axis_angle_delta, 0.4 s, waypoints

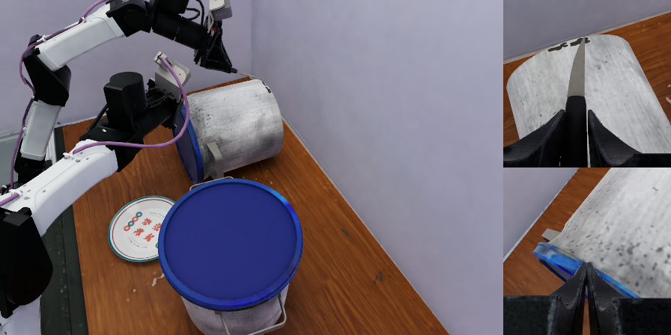R 427 163 273, 74 65 -17, 58 -74 -33, 0. L 570 206 313, 83 -29 -47, -33 -94 0, 17. Camera 319 -508 786, 26 60 -75, 92 -40 0

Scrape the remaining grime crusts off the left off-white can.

right position: 0.0 -0.2 -2.2; rotation: -0.39 0.81 -0.43 1.1
left position: 0.2 0.2 -2.6; rotation: 0.09 0.96 0.26 4.0; gripper: 0.0
